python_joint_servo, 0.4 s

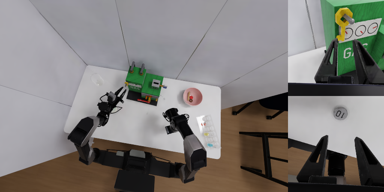R joints 25 118 -91 73 -1 1, 261 -212 84, -18 -9 -98, 41 -91 0, 39. L joints -15 119 -41 -80 -10 0, 477 166 180, 90 -44 1, -44 -90 0, 26. Camera 235 -16 952, 27 4 -96, 16 -99 0
right.servo_j([0.441, 2.051, -1.592, 1.274, -0.017, 0.014])
right.gripper.move(0.039)
left.servo_j([-0.268, 2.084, -0.717, -1.400, -0.177, 0.001])
left.gripper.move(0.026)

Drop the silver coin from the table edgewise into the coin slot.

right.servo_j([0.436, 2.061, -1.455, 1.136, -0.017, 0.016])
left.servo_j([-0.251, 1.922, -0.600, -1.272, -0.182, 0.013])
left.gripper.move(0.041)
